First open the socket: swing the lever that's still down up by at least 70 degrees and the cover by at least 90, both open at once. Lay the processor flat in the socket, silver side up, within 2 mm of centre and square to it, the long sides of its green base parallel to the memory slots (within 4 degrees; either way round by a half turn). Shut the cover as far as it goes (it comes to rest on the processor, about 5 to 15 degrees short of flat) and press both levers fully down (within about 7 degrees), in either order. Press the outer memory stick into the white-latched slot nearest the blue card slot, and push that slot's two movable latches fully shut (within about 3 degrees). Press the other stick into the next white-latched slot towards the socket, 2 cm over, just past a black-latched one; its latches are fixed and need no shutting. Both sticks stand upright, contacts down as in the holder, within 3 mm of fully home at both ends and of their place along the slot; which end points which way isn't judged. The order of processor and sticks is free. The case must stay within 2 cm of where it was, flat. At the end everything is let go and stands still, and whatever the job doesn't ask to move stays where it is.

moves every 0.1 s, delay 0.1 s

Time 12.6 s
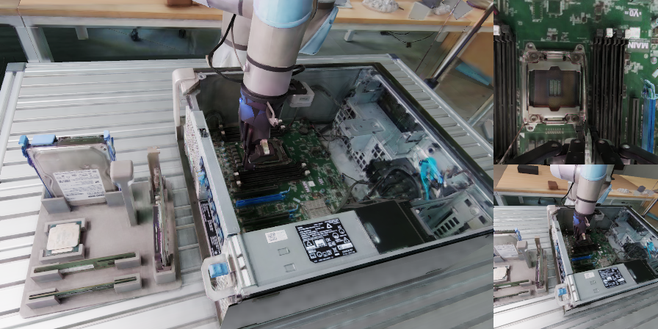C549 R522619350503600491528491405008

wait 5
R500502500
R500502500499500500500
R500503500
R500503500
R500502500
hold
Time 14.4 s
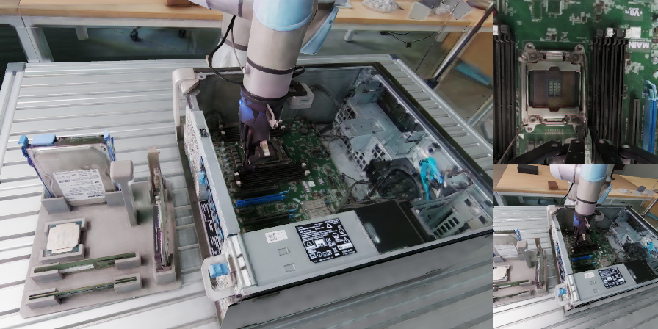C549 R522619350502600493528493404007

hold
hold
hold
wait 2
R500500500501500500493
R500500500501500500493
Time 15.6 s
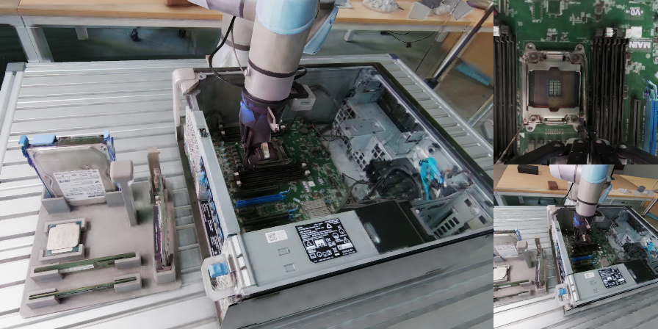C549 R522619350502600495528495404003

R501498502
R501499502
R501500502
R501500502
R501500502
R501500502
R501500502
R501500502
R501500502
R501500502
R501500502
R501500502
R501500502
R501500502
R501500502
R501500502
R501500502
R501498502
R501496502
R502492502
R502489502
R504484503
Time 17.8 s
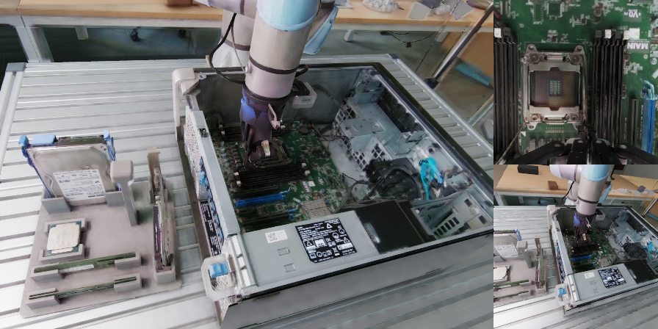C549 R522618350502600495528494404003

R506480503502500500498
R509476504
R511474505503500501498
R514473506503500501498
R516473506504500501498
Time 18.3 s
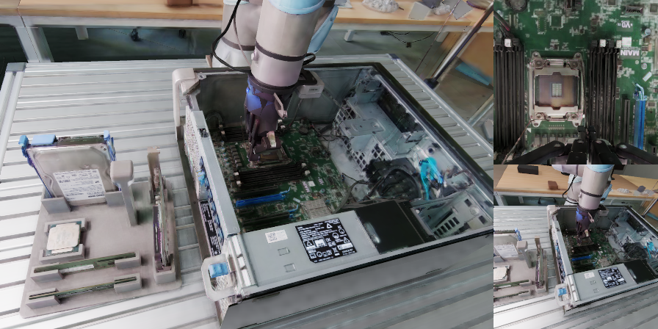C549 R524611350501600496528496404003

R519474507504500501498
R521475508504500501498
R523477508503500500498
R524479509
R526481509
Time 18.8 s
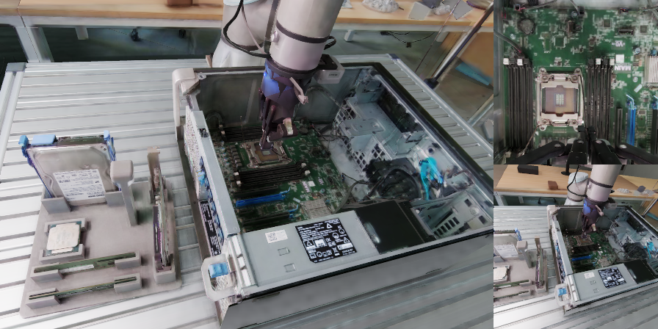C549 R529604352500600499528499404003

R527483509
R529486510
R530488510
R530491510
R531493511
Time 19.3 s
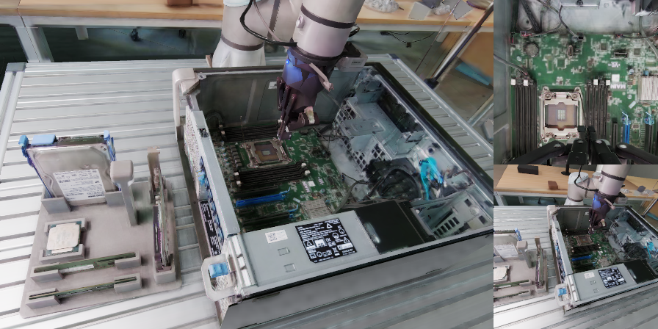C549 R537599354500600499528499404003

R529496510
R526497509
R519499507
R512499505
R507499504
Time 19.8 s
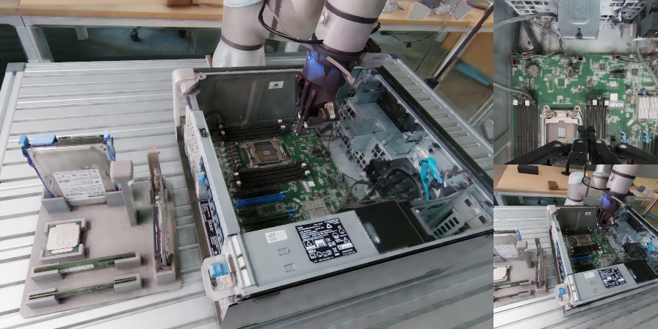C549 R545598356500600499528499404003

R504500503
R502500502
R501500502
hold
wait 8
R500500502501500501514
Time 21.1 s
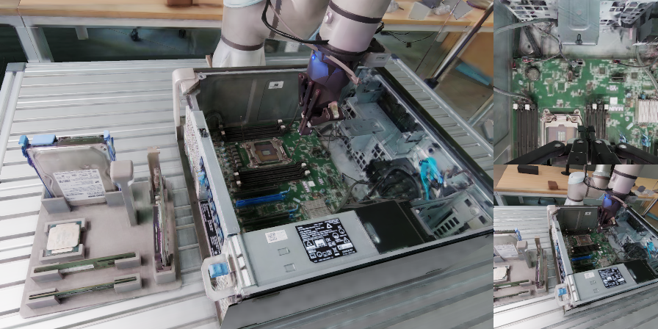C549 R546598357501600499528499404002

R499500501501500501513
R493501500501500500513
R486502498501500500513
R474504498500500500540
R464508501500500500540
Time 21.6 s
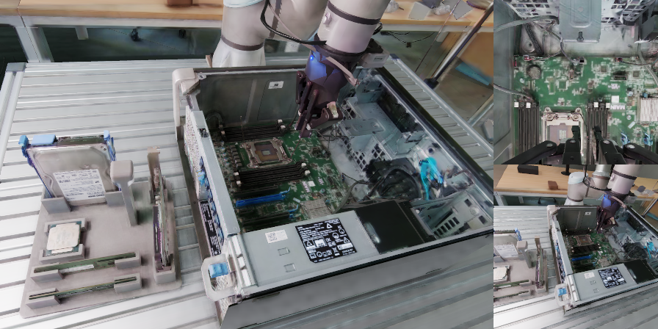C549 R544599356500600500528500404015

R459513508500500500540
R457516515500500500540
R462526517500500500540
R467535516500500500527
R476544511500500500516
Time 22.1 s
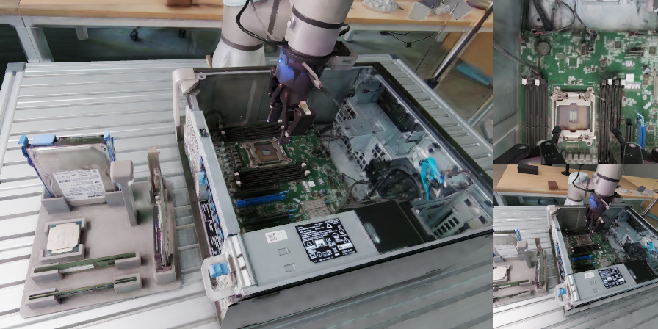C549 R532604359500600501528500404056

R483551506500500500516
R490547504
R494541502
R497530501
R499522501
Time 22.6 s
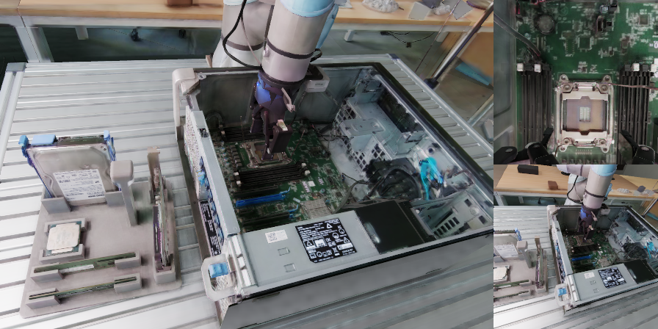C549 R528617361500600501528500404072

R500514500
R500508500
R500504500
R500502500
hold
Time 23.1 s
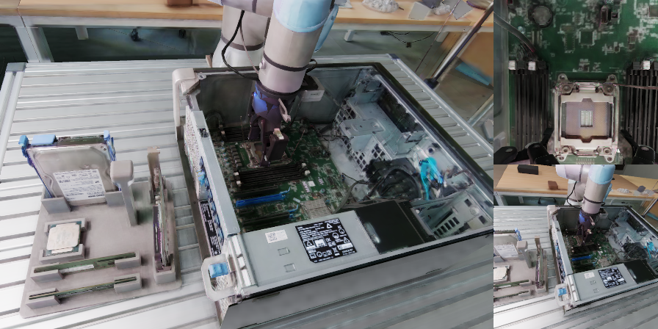C549 R528621361500600501528500404072

hold
hold
hold
R500500500500500500480
R500500500500500500480
R500500500500500500480
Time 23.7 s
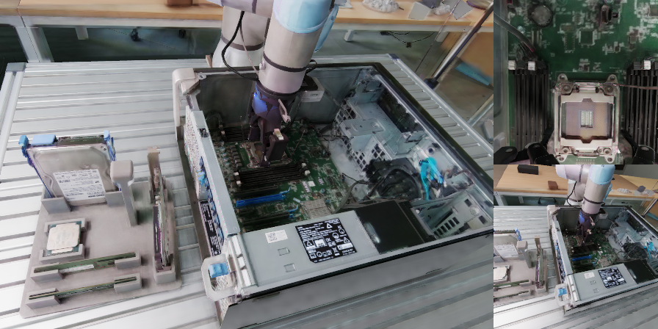C549 R528621361500600501528500404072

hold
R500500501500500500492
R500500501500500500491
R500500501500500500491
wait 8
R501495501
R501490501
R503484501
R505480502
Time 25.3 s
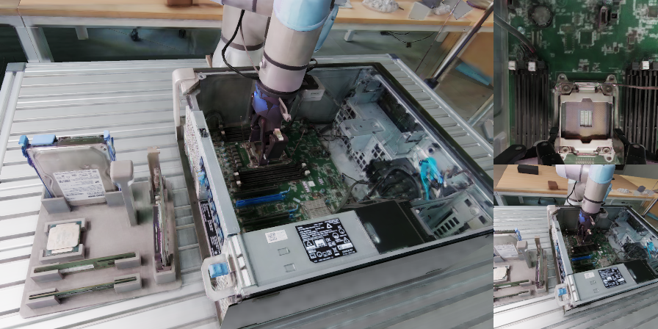C549 R528620361500600500528500404061

R508478503
R511477504
R514478505
R517479505
R519482506
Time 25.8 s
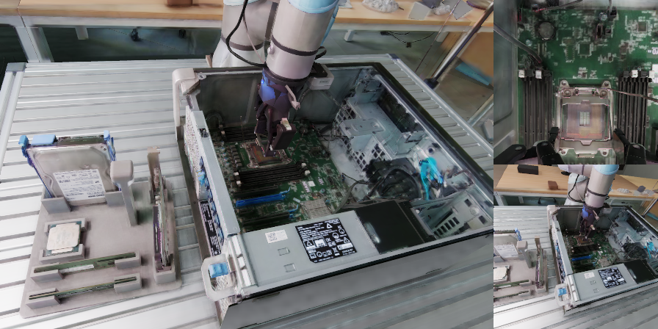C549 R530613362500600500528500404060

R521484507
R521487507
R521490507
R516493505
R511496504
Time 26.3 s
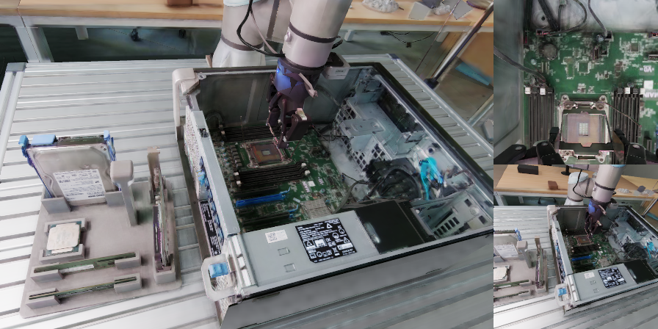C549 R536609363500600500528500404060

R506498502
R504499502
R502500501
hold
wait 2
R501500501500500500514
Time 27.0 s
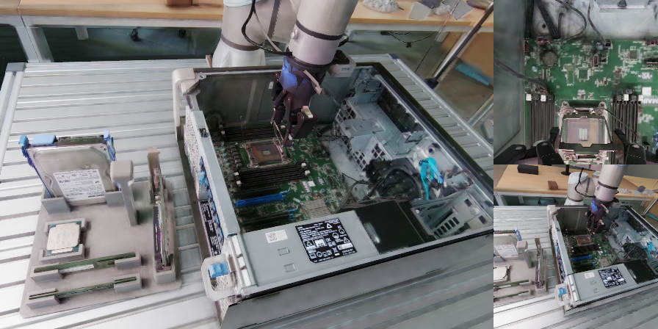C549 R537608364500600500528500404060

R500500501500500500509
R493497498500500500509
R487494496500500500509
R480493493
R475492491
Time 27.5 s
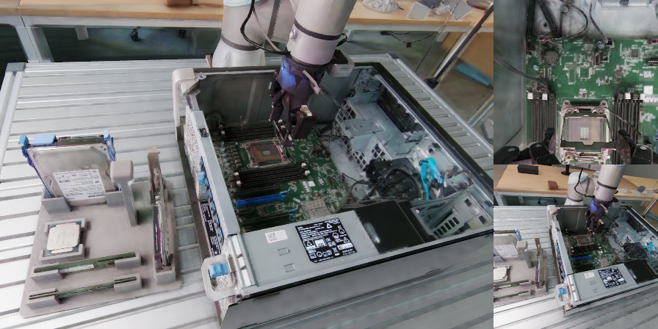C549 R536608364500600501528500404069

R479494492499500500460
R484496494499500500460
R492497496499500500460
R499498498
R507498500500500500466
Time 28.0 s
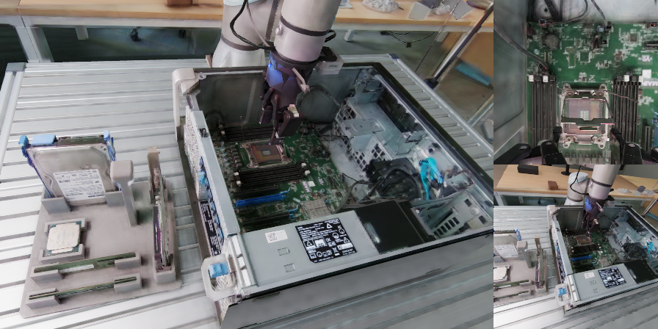C549 R531607362500600500528500404040

R513498502500500500480
R520498504500500500492
R525499506500500500492
R528499507
R530500508
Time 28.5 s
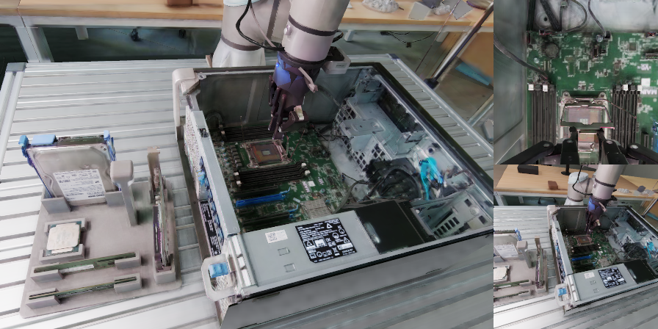C549 R536607363500600500528500404021

R527500507
R523501506
R516501504
R510501502
R506501501
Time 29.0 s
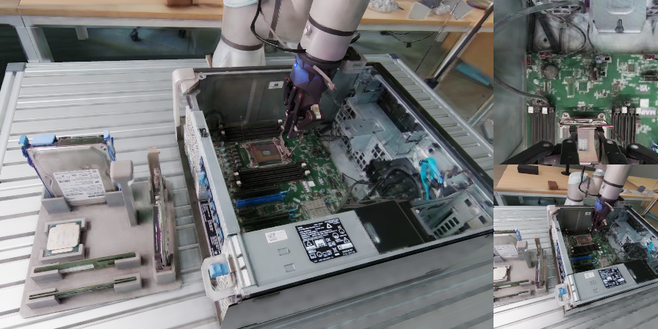C549 R543607365500600500528500404021

R503500500
hold
hold
hold
hold
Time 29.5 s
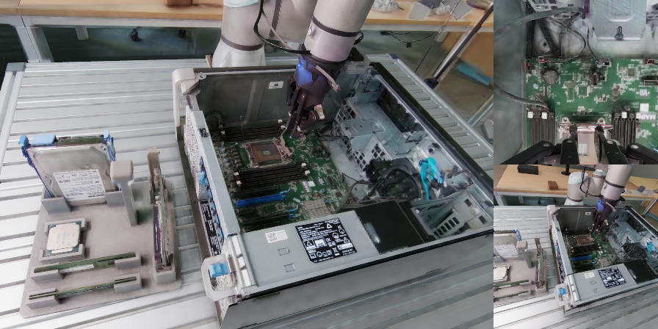C549 R544607365500600500528500404021

hold
R495494498
R491489496
R480473491
R471458487
R467435486
R467417486
R466408484
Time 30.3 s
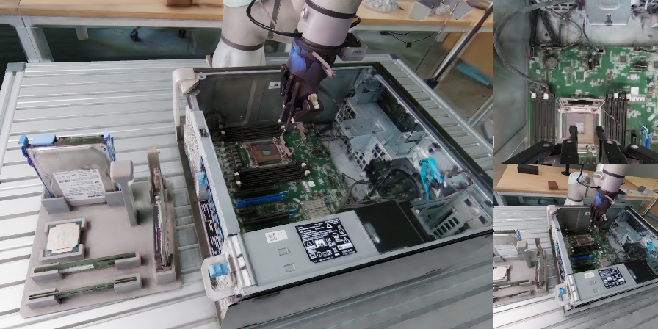C549 R536596362500600500528500404021

R464404483
R455417476500512500536
R446432469500523500536
R432454458500536500536
R420472450500545500535
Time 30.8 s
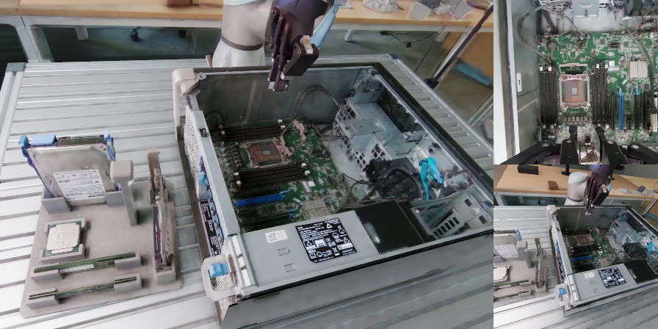C549 R523571354500600500517500401036

R412485443500551500521
R406493440500554500507
R403497438500556500500
R402499437500556500500
R402500436500556500500
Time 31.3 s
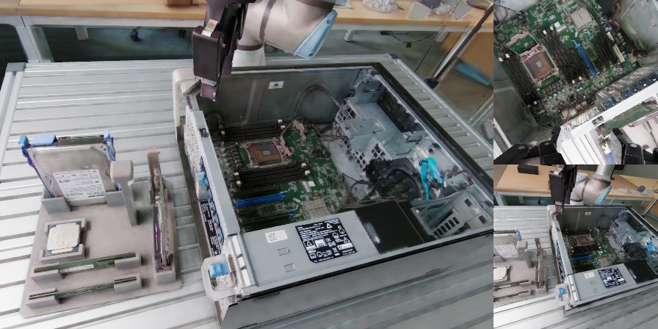C549 R497567337500600500464500407057

R402500436500556500500
R402501436500557500500
R402501436500557500500
R410508441500555500500
R418515447500553500500
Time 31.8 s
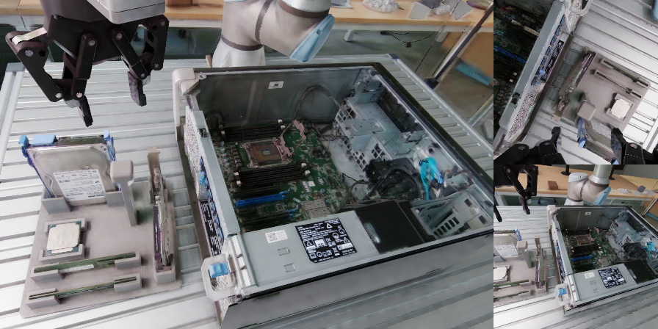C549 R468567317500600500418500443057

R434533457500541500500
R448550466500529500500
R465571477500517500500
R479587486500509500500
R489589493500505500500
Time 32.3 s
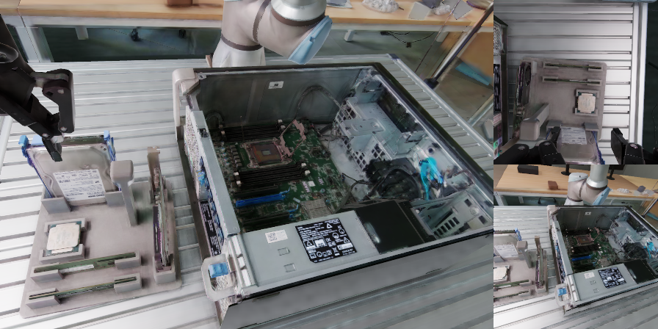C549 R451580306500600500403500474057

R495587497
R499570499
R500554500
R501535501
R501522501
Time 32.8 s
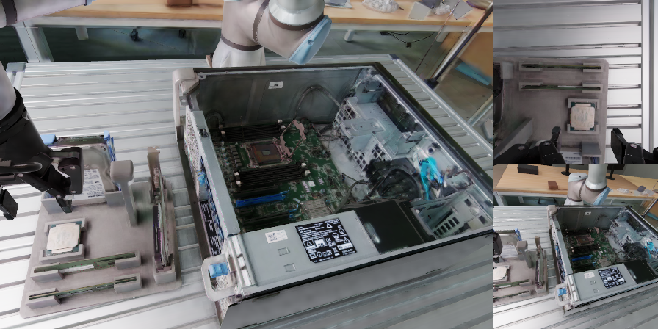C549 R449601305500600500403500476057

R501512501
R501507501
R501504501
R501503500
R501502500
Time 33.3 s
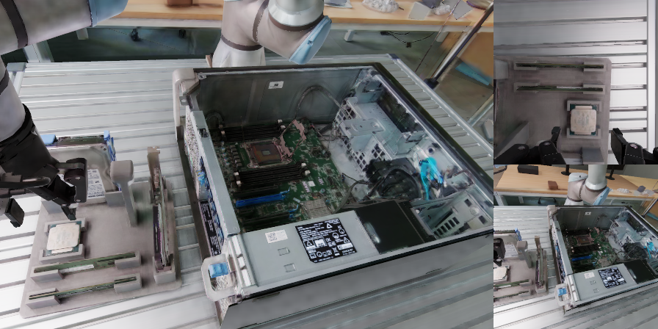C549 R449604305500600500403500476057

hold
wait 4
R500504501
R499509503
R498523506
R496535508
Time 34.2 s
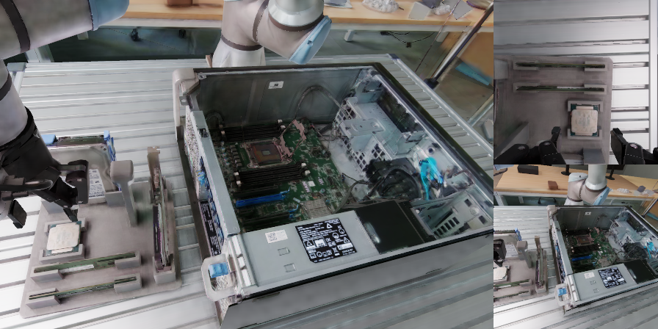C549 R449606305500600500403500476057

R496543508
R496546506
R498540504
R498534502
R499526501
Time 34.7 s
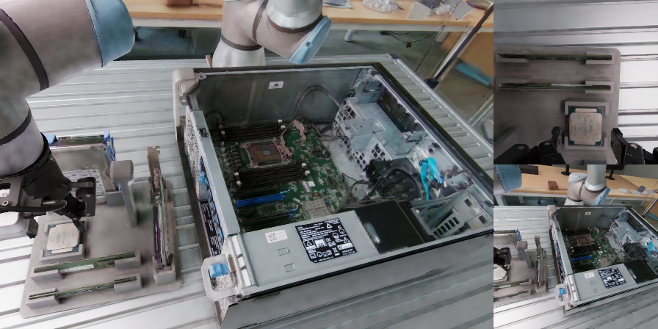C549 R449618307500600500403500476057

R499520501
R499514501
R499509501
R499505501
R499502500
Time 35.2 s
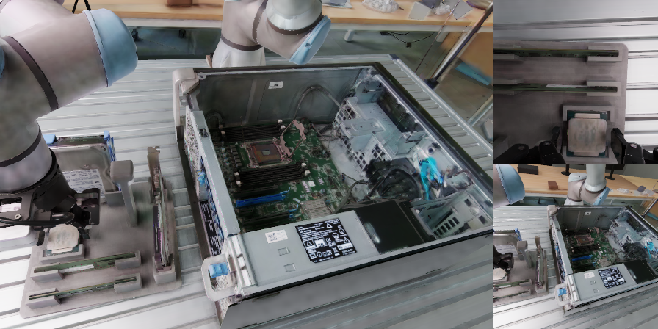C549 R449623307500600500403500476057

hold
hold
hold
hold
R500500500500500500460
R500500500500500500460
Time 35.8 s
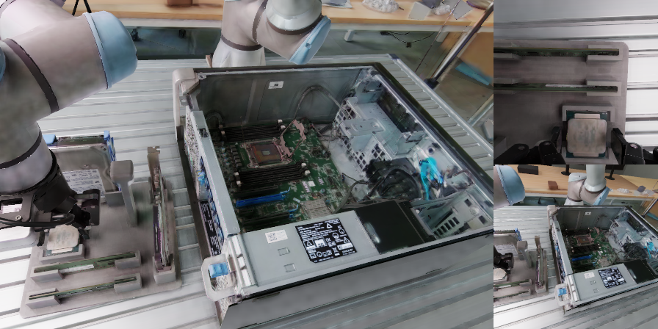C549 R448623307500600500403500476057

R500500500500500500460
hold
R500500500500500500460
R500500500500500500460
R500500500500500500460
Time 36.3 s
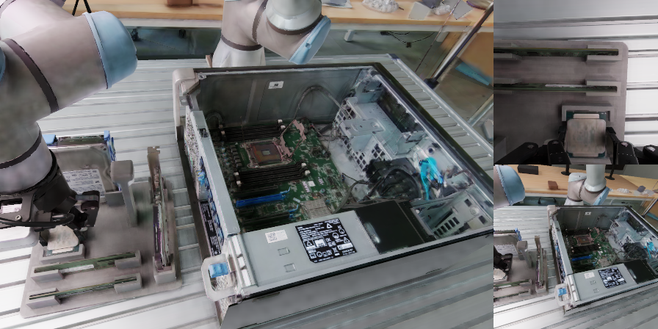C549 R448623307500600500403500476044

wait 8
R500495500
R500490500
R500478500
R500467500
R500447500
R500430500
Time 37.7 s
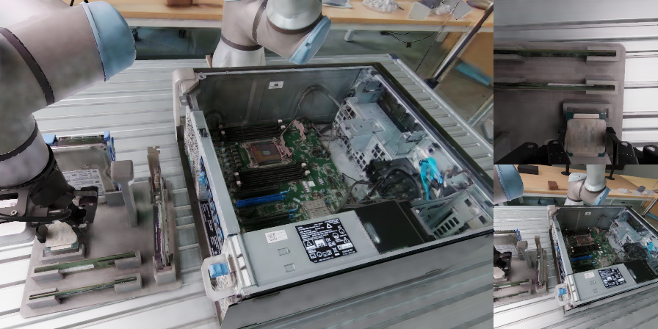C549 R448618307500600500403500476044

R500413500
R500400500
R501394501
R502390502
R511401508500497500490
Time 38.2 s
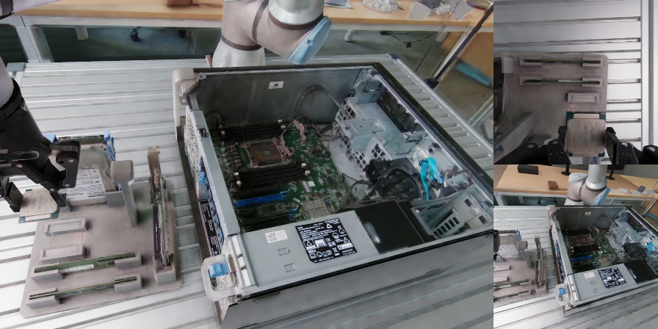C549 R448592307500600500403500476044

R519412513500494500490
R536432524500482500490
R551450533500471500490
R566468543500461500490
R578482552500454500490
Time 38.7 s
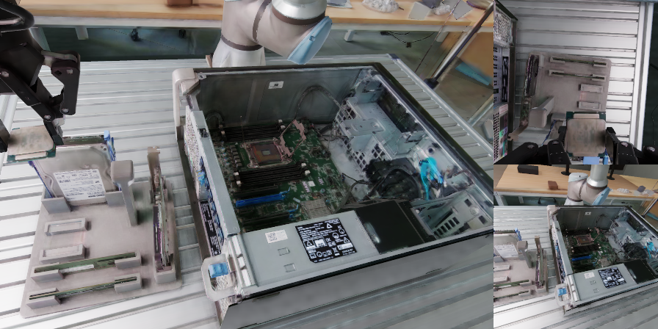C549 R457569313500600500408500461044

R586491557500451500490
R591495560500449500490
R593498561499448500490
R593499562499448500490
R594500562499448500490
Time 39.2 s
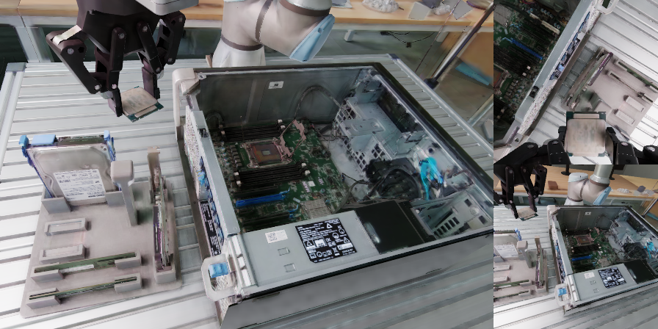C549 R484567330500600500440500420044

R594501562500448500490
R594501563500448501490
R594501563500448501490
R588505560500448500490
R583510557500449500490
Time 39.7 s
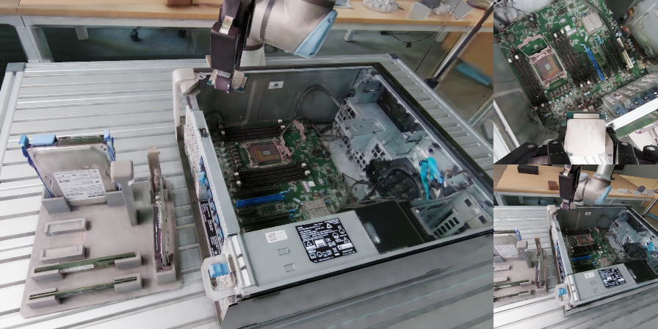C549 R512567348500600500490500401044

R569524548500458500490
R558537540500468500490
R540560528500479500490
R526578519500488500490
R515591511500494500490
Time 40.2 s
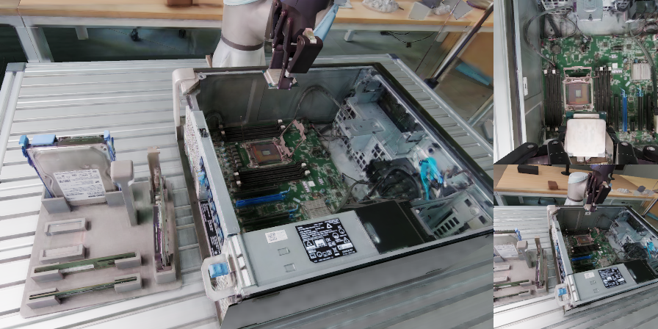C549 R530578361500600500526500403044

R508599507500497500490
R505593504
R503585503
R502566503
R501549503
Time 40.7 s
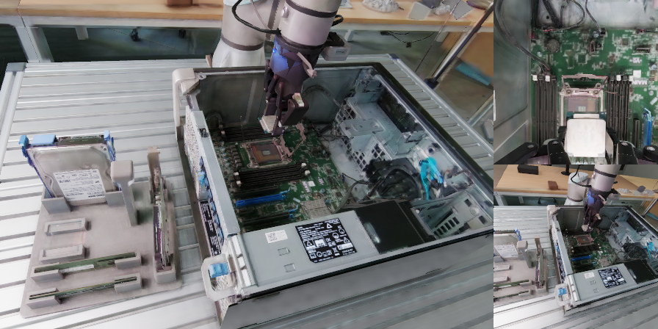C549 R531605362500600500528500404044

R501531502
R501518502
R501510501
R501505501
R500503501
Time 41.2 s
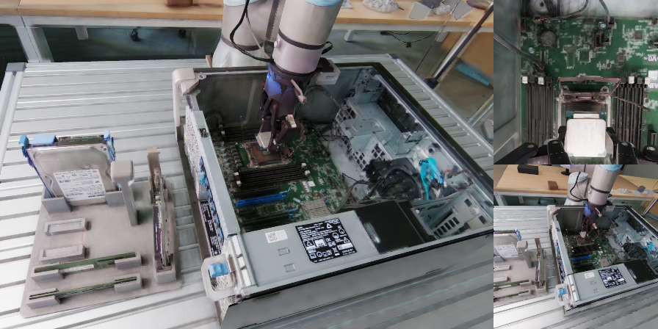C549 R532612362500600500528500404044

hold
hold
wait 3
R501506500
R501512499
R501517499
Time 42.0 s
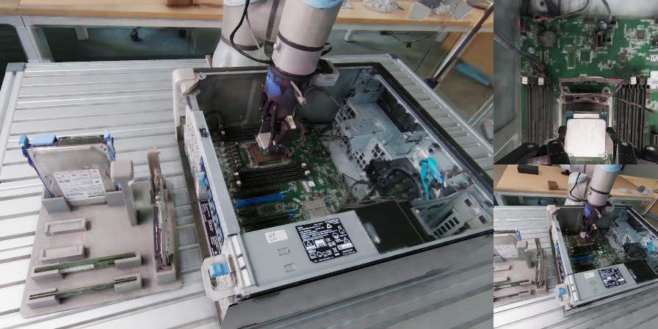C549 R532613362500600500528500404044

R501521499
R501519500
R501517500
R501511500
R501507500
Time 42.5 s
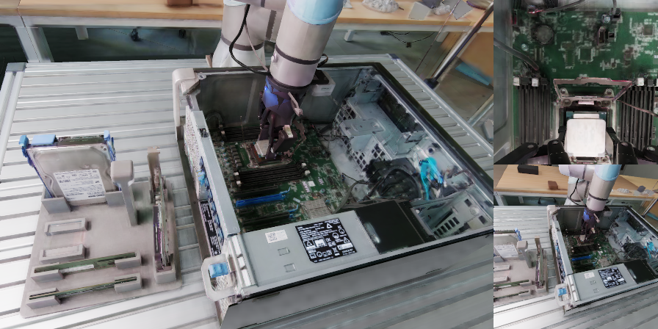C549 R532619362500600500528500404044

R501504500
hold
hold
hold
hold
